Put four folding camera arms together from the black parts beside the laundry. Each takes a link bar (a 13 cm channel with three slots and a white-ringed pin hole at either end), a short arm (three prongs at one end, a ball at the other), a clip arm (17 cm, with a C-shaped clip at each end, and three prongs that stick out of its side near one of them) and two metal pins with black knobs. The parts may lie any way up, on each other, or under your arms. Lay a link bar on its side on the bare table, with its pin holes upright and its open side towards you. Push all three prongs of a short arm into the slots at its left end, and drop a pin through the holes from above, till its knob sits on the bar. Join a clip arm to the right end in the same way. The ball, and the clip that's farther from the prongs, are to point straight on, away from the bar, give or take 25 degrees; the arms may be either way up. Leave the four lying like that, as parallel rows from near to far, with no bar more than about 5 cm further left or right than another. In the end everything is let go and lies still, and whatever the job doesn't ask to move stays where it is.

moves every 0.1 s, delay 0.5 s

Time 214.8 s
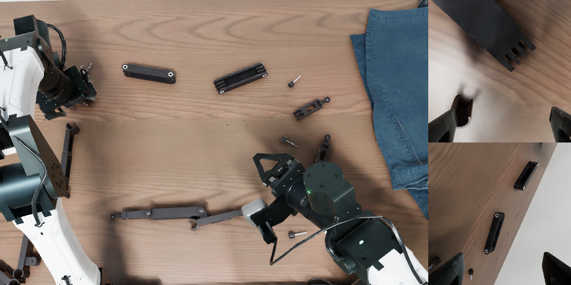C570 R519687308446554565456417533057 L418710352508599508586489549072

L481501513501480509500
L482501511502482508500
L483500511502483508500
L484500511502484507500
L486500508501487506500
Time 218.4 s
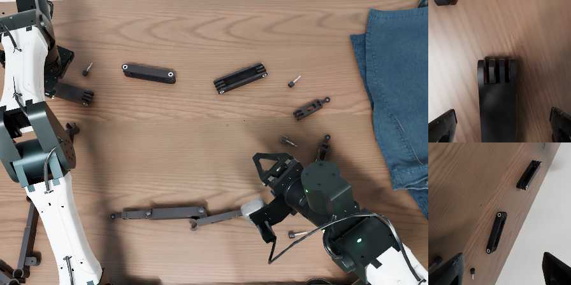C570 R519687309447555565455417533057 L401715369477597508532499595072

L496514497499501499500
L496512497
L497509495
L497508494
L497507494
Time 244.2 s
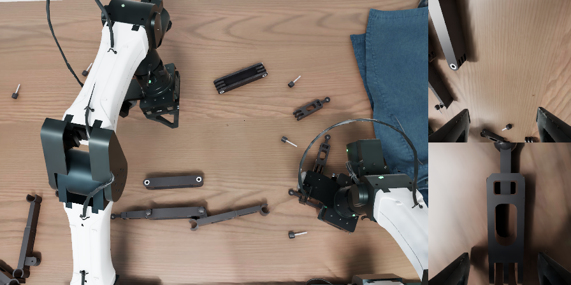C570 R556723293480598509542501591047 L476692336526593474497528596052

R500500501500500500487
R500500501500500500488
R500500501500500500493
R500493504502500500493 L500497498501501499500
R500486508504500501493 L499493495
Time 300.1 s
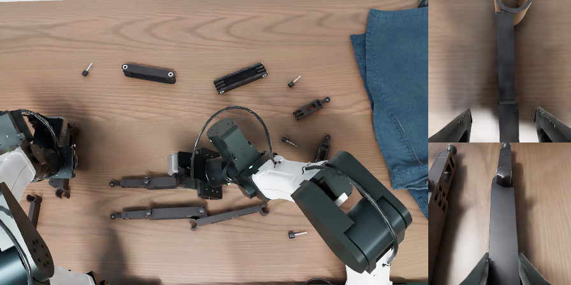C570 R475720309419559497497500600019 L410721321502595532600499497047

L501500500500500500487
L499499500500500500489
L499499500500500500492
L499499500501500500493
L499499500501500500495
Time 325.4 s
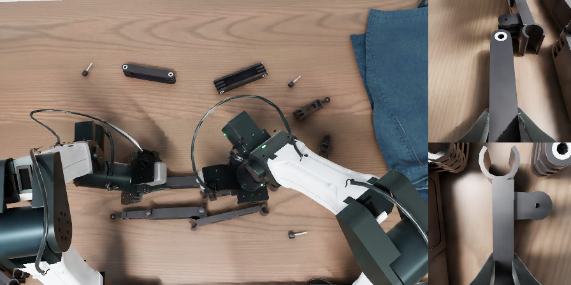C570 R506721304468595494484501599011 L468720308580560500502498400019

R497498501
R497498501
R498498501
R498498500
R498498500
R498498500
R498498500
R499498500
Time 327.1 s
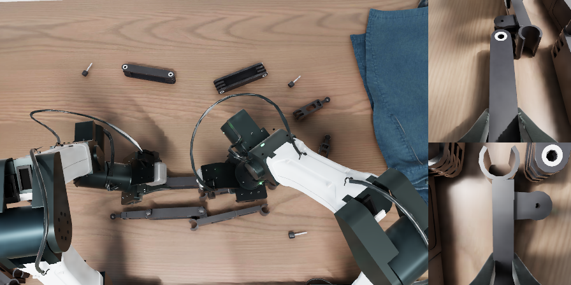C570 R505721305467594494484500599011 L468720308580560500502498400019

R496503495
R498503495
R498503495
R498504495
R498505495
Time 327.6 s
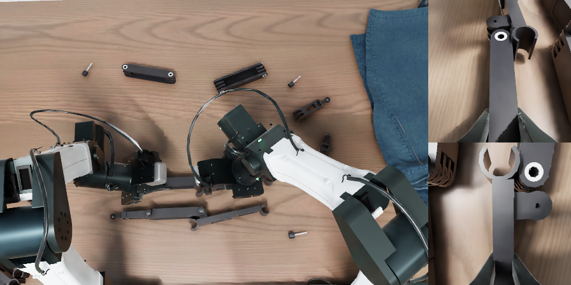C570 R503720307466594494483500599011 L468720308580560500502498400019

R498505496
R498504496
R498503497
R498503497
R498503498
R498503498
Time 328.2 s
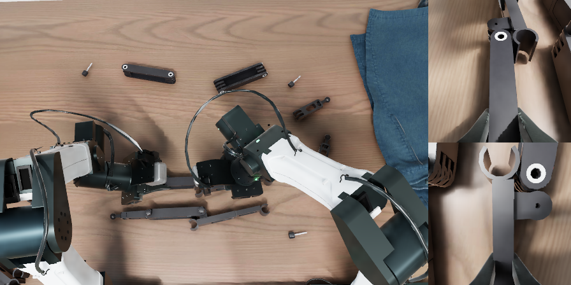C570 R503720307467594494483500599011 L468720308580560500502498400019

R499502499
R499502499
R499502499
hold
hold
R500502499
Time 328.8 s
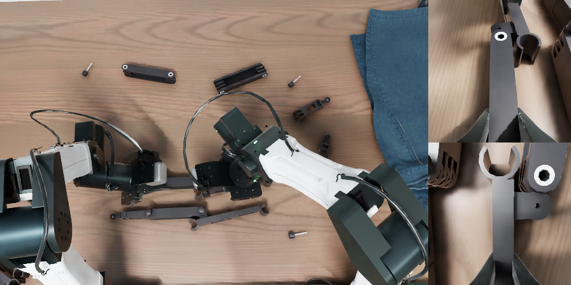C570 R502721306468594494482501598011 L468720308580560500502498400019

R500502499
R500502499
R500502499
hold
R500501499
hold
R499499499
R498496500500500501490
R495496500500499502490
R492497500501498502490
R489497500501497502490
R489498499500497501490
R492498500
R496497500
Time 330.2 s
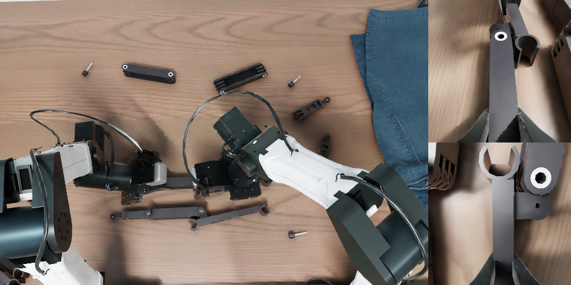C570 R502721306467594494482500598011 L468720308580560500502498400019

R499497500
R500497500
R500497500
R500497500
R500497500
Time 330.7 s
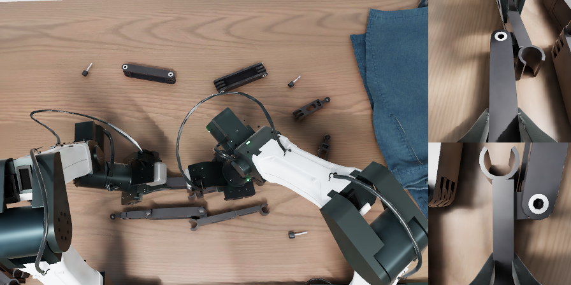C570 R498721306466594493480500598011 L468720308580560500502498400019

R500498501
R500498501
R501498501
R501498501
hold
R500498502
R500499501
R500499501501500500534
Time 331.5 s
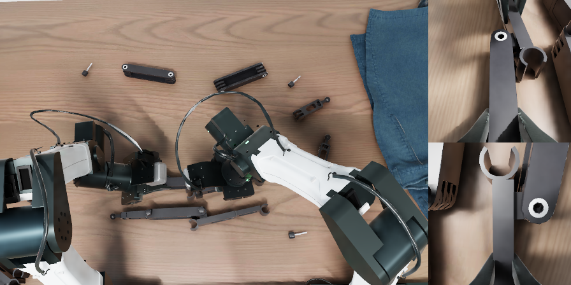C570 R498721306466594493479500598011 L468720308580560500502498400019

R501499501501500500534
R501499501501500500522
hold
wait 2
R499492503502500501500
R498485506503500502500
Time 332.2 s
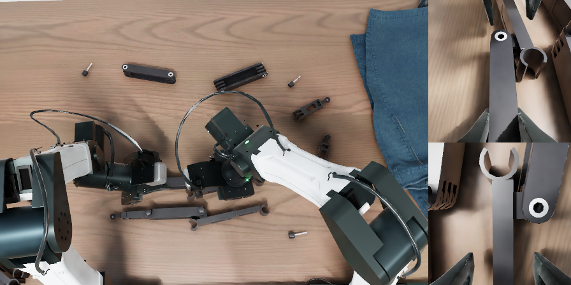C570 R498721306466594492479500598043 L468720308580560500502498400019

R496477507504500502500
R495469509505500503500
R497463510505501503500
R501461509504502502500
R508472511502509498500
R513483514501516494500
R516492518501522492500
R518494522502525491500
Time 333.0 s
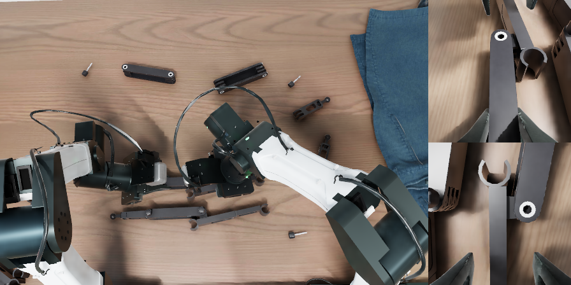C570 R497716307465594493479499598043 L468720308580560500502498400019

R518494525503527492495
R518494526503528492495
R519496525503529492500
R520498524503529492500
R521501524504530493500
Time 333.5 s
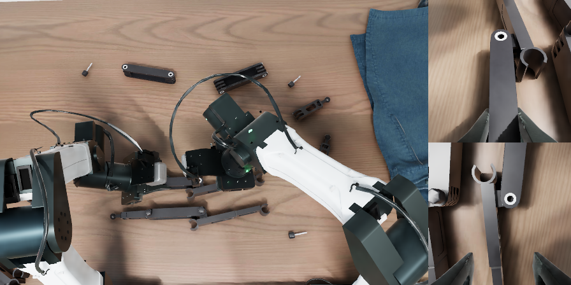C570 R499708309470595497490500600043 L468720308580560500502498400019

R520503525504530493500
R520504526505530494500
R519505527505529494500
R520507526505529494500
R520508526506530494500
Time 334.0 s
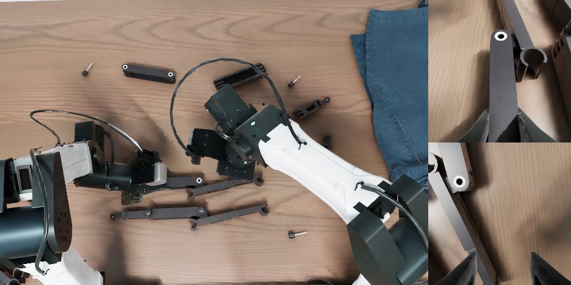C570 R504706316479597509520495598039 L468720308580560500502498400019

R520507527507530495500
R520506527507530495500
R520506527508530496500
R520507527508529496500
R521507527509529496500
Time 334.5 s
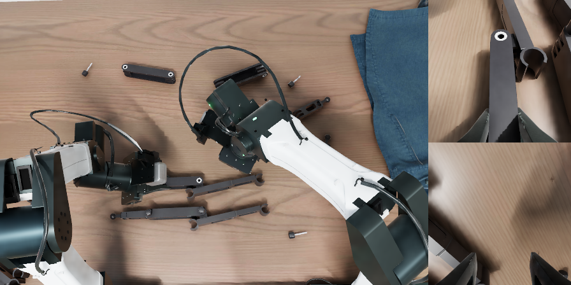C570 R509706322489598519549489586039 L468720308580560500502498400019

R521506527510529497500
R521505526510529497500
R521505526511529497500
R522505527511529497500
R522506526512529498500
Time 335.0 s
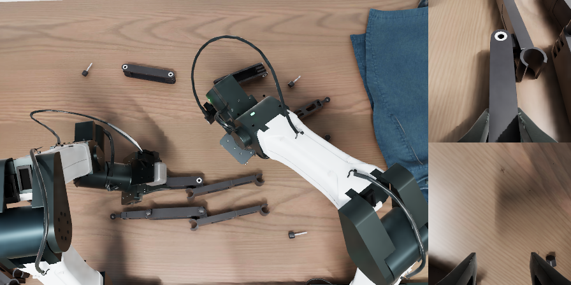C570 R514708329501596528573480565039 L468720308580560500502498400019

R523505526513529498500
R523504525513528498500
R523504526514528498500
R523504526514528499500
R523504525515528499500
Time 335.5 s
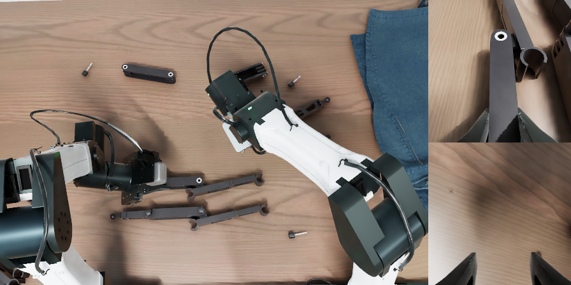C570 R518709336512592536589473537039 L468720308580560500502498400019

R524504525515527499500
R524504524516527499500
R524504524516527499500
R524506523517526499500
R524507524517526499500
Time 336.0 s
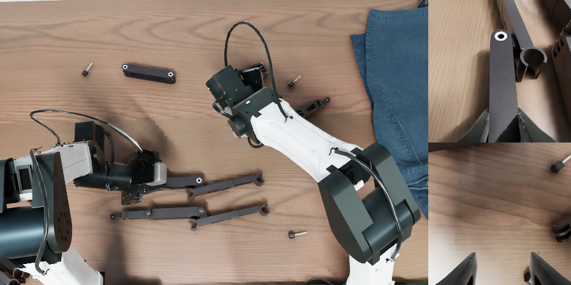C570 R523711343524587544596471505039 L468720308580560500502498400019

R525508523517526499500
R525508523518525499500
R525507522519524499500
R524506519517522499500
R521505516515519498500
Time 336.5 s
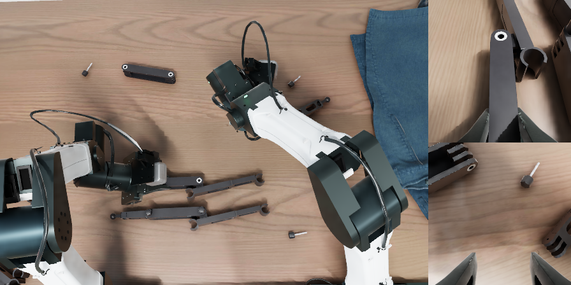C570 R527713350535579549593475473039 L468720308580560500502498400019

R519503514514517498500
R518502513514515498500
R517501512513514498500
R518501511512514498500
R518502511512513498500
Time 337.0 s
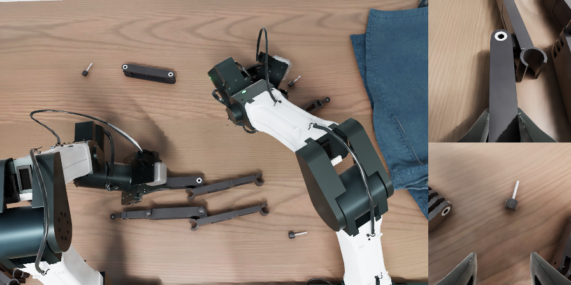C570 R532716357546571553584485447039 L468720308580560500502498400019

R518502511512513499500
R516502508508511498500
R514502505506508497500
R512502503504506496500
R512504502502505496500
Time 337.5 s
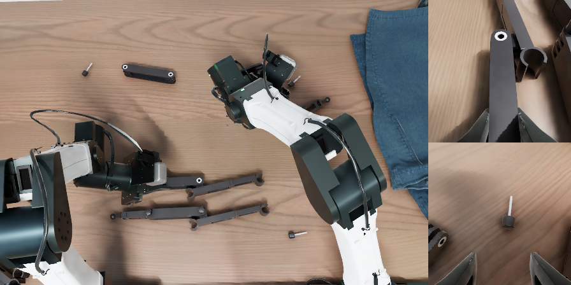C570 R534716361552565555576494435039 L468720308580560500502498400019

R511504502502504496500
R511504502502504496500
R510504501501503496500
R507502501501502498500
R503500501
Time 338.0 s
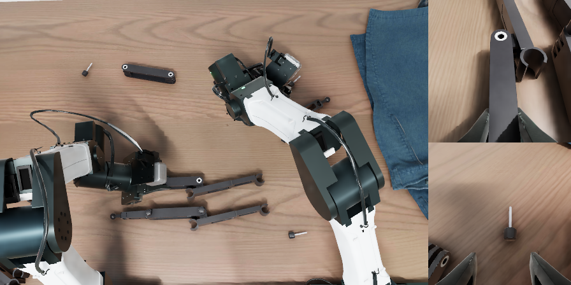C570 R535716363555562556571501430039 L468720308580560500502498400019

hold
hold
hold
R503504502499501500500
R506508503
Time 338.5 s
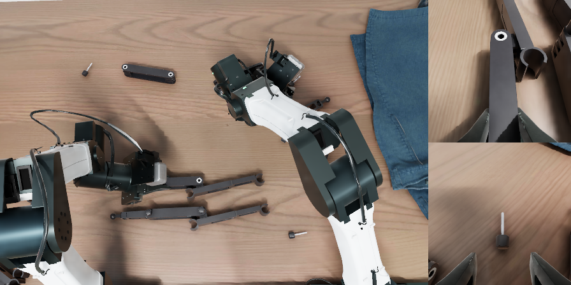C570 R538717363559559555569499427039 L468720308580560500502498400019

R507511505
R507512505
R504509502
R503509501497499499500
R503509500497499499500
R503510501497499499500
R503509503
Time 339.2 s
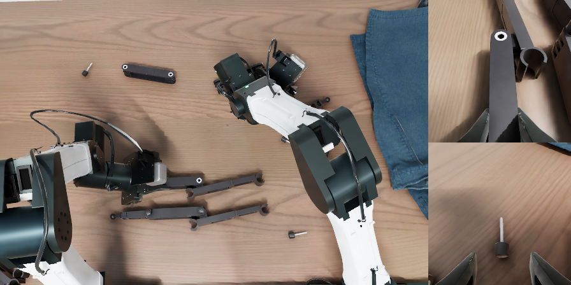C570 R540719365560559555567500426039 L468720308580560500502498400019

R502508505
R501508506499498500500
R500505505
R499503502498497500500
R499503499497498500500
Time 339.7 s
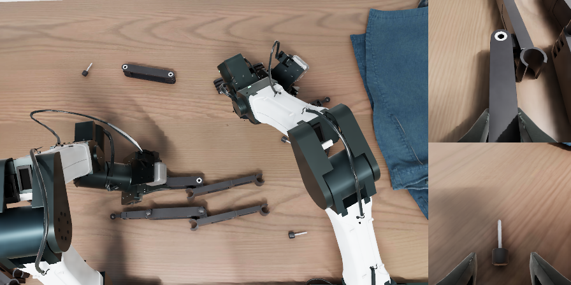C570 R541722366561558554566500425039 L468720308580560500502498400019

R499503499497498500500
R499503499497498500500
R499504498497498500500
R499503499498498500500
R499503499
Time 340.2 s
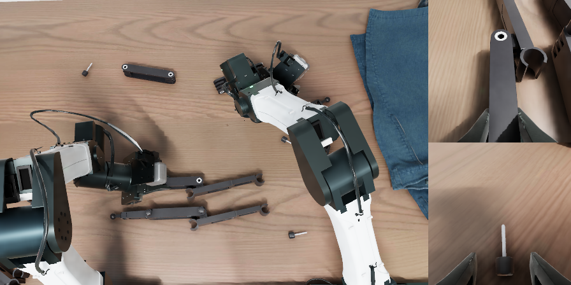C570 R542723368561558555567501425039 L468720308580560500502498400019

R499503498
R500502498
R500502498
R501502498
R501501498
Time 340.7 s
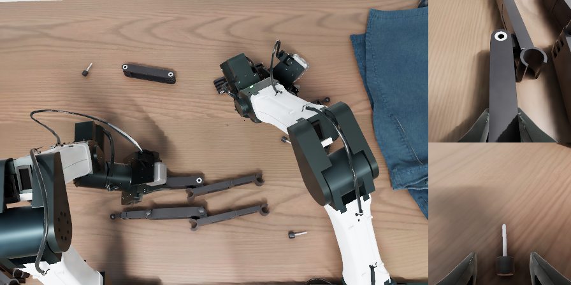C570 R542723368560558555568500426039 L468720308580560500502498400019

hold
hold
hold
hold
R500501500
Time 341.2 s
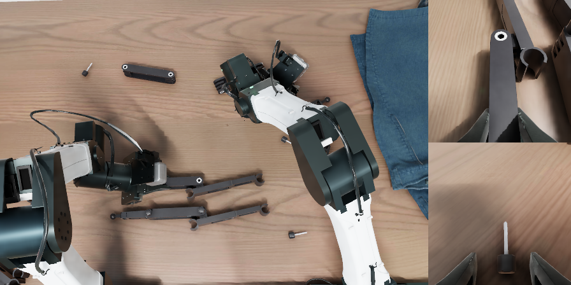C570 R542724368559559555568499427039 L468720308580560500502498400019

R501504500
R501504500
R501503500
R501503499499500500495
R502503500499500500495
R501503499499500500494
R501503499499500500494
R501503499499500500494
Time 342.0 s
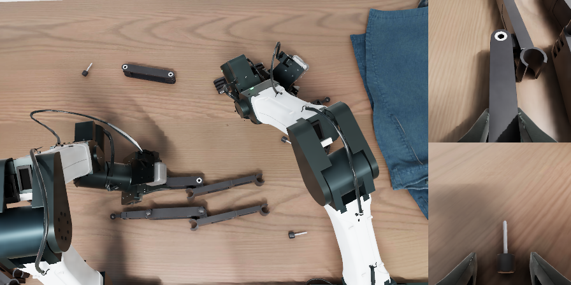C570 R542724368559559555568500427039 L468720308580560500502498400019

R501503499499500499494
R501503499499500499494
R501503499499500499494
R501503499499500499494
R501503499499500500494
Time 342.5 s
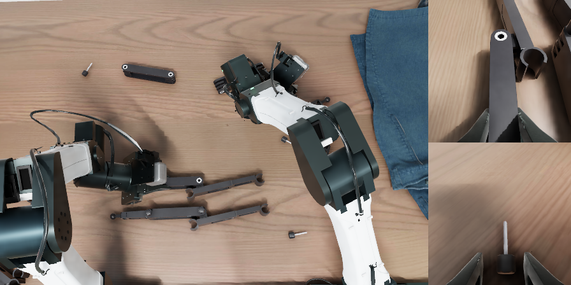C570 R542724368559559555568500427029 L468720308580560500502498400019

R501503499499500500494
R500503499499500500494
R500503499499500500495
R500503499499500500495
R500502499499500500495
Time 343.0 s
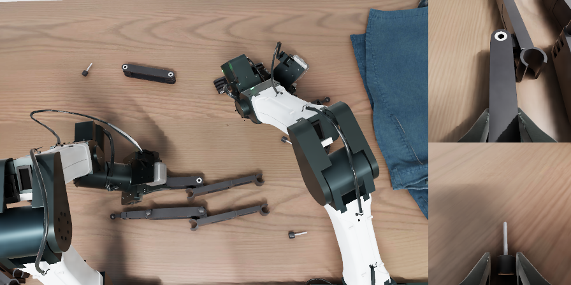C570 R542724368559559555568500427018 L468720308580560500502498400019

R499494500500500501495
R497485502501500501507
R495473503503499502500
R492461505505499503500
R486444501506498508500
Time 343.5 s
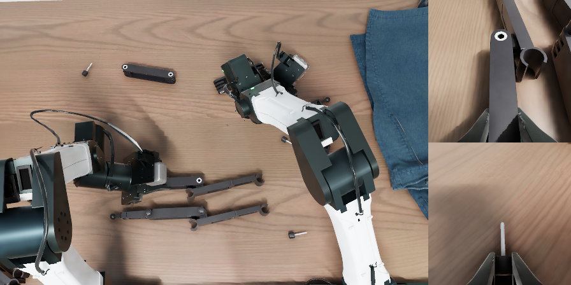C570 R542724368559558555568500427013 L468720308580560500502498400019

R480428499508496512500
R480431505512497512500
R474433499510497516500
R468444487504495519500
R461450480499494523500
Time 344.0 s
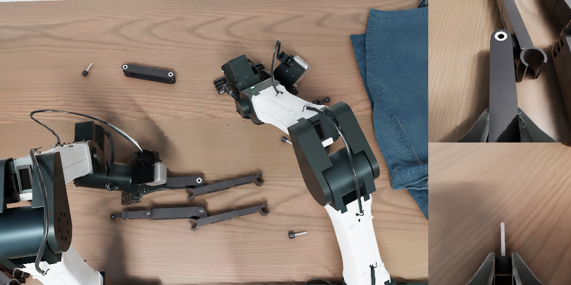C570 R543724366561560552568494427013 L468720308580560500502498400019

R458449479499494526500
R457459479497496527500
R456466480496497527500
R455470479495497527500
R454469479495498528500
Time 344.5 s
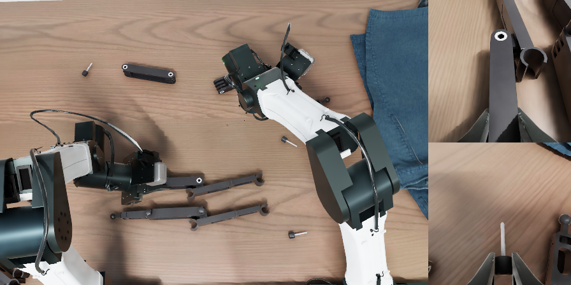C570 R540711360552570550571498430013 L468720308580560500502498400019

R453465480496499528500
R453462480496500528500
R452460478495500528500
R453460477494500528500
R453460477494501527500
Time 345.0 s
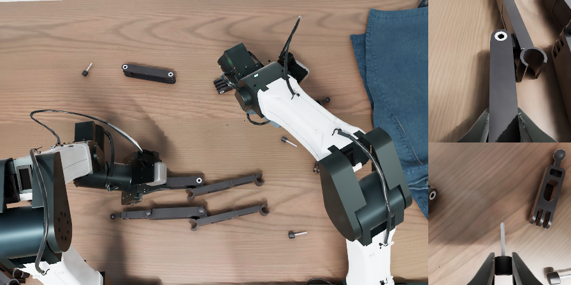C570 R530709347531589534573500432013 L468720308580560500502498400019

R453460476493501527500
R453460475492501526500
R454460474491502526500
R455463472490502525500
R456466469489503524500
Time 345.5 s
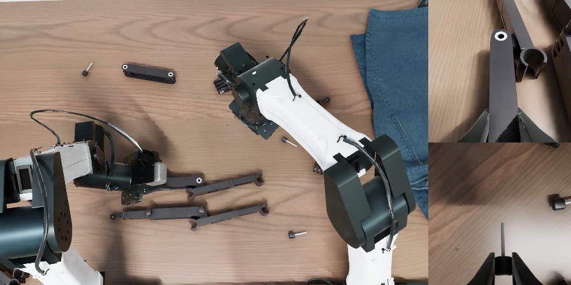C570 R518707335508599515571505430013 L468720308580560500502498400019

R456473468488503523500
R457479466487503523500
R461486466486503521500
R465488468486503519500
R468487476489503517500
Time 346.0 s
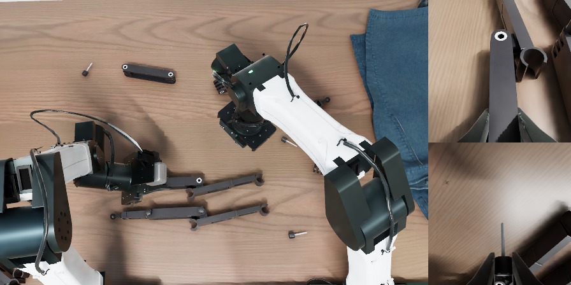C570 R507704323485599493567504426013 L468720308580560500502498400019

R471488480491502515500
R474490483492502513500
R477492485493502511500
R480493487494502510500
R483493490496501508500
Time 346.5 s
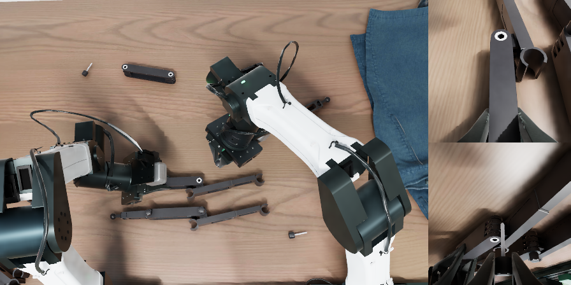C570 R496705312466590473563501422013 L468720308580560500502498400019

R486495494498501506500
R487497497500500506500
R488499498501500505500
R489500498501500504500
R490497498501500504500
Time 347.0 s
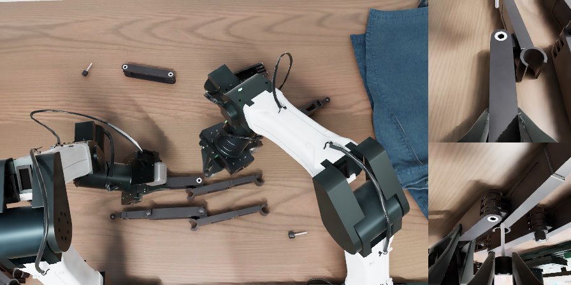C570 R491705307455582466560500420013 L468720308580560500502498400019

R491494497501499504500
R491492497501499503500
R491492497501499503500
R491492497501499503500
R491491497501499503500
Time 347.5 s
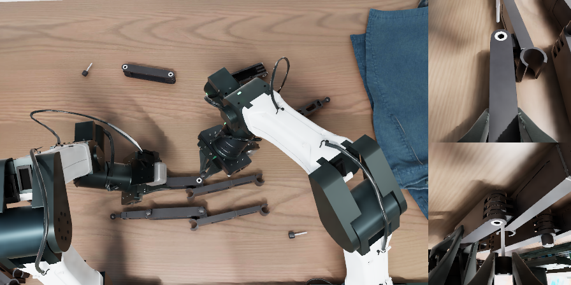C570 R489707307452581466559501419013 L468720308580560500502498400019

R492492498501499503500
R494492500502500503500
R496493502502500502500
R498493501
R499494501
R499494501
R499494502
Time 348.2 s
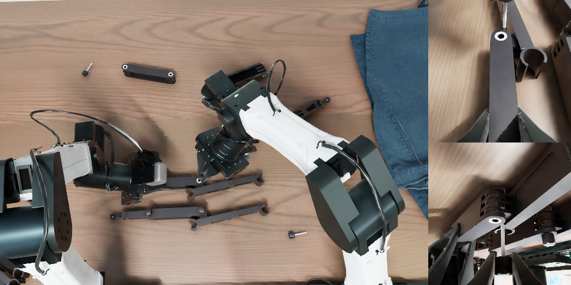C570 R488707306451580465560501420013 L468720308580560500502498400019

R499494502
R499494502
R499494502
R499495502
R499497502
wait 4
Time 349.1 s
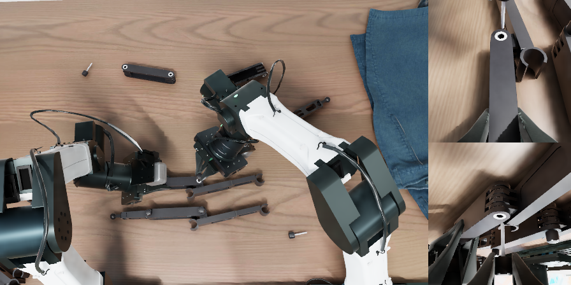C570 R487706307450579465560503420013 L468720308580560500502498400019

R500504500
R499507500499500499500
R500508499
R500508499
R500508499
R500508499
R500508499
R500508499
R500508499
R501507499
R501507499
R501507499
R501506499
R501504499
R501502500
hold
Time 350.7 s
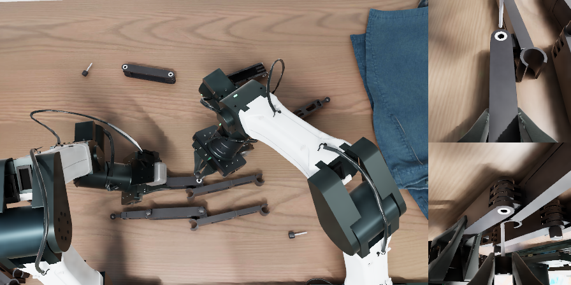C570 R486706307450579466560504420013 L468720308580560500502498400019

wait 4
R501502501
R500504502499500499500
R500506502
R500506503499500499500
R500504503
R499505504499500499500
R499505503
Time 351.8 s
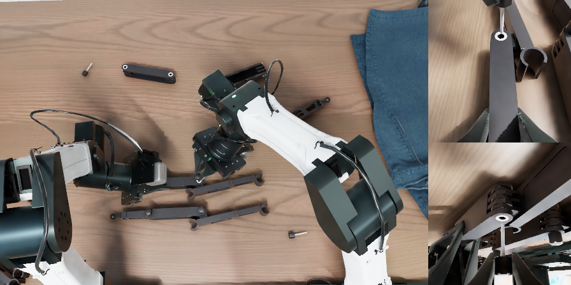C570 R487707307450579465560502420013 L468720308580560500502498400019

R500506503499500499500
R500503503
R500499503
R500498503
R500497503
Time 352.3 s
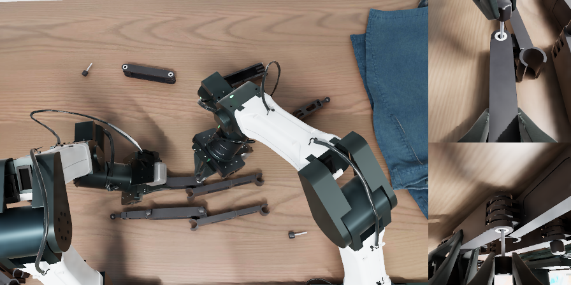C570 R486710307451579463560499420013 L468720308580560500502498400019

R500497503
R500497503
R499497504
R500498503
R500499502
R500499502
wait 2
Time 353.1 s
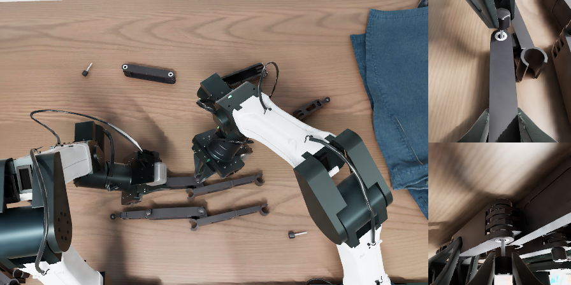C570 R486712307452579463560498420013 L468720308580560500502498400019

R501503502500500500500
R501506502499500499500
R501509500
R500510499498500498500
R500507499
R500504500
R501502500500500500516
R501502500500500500516
R501502499500500500509
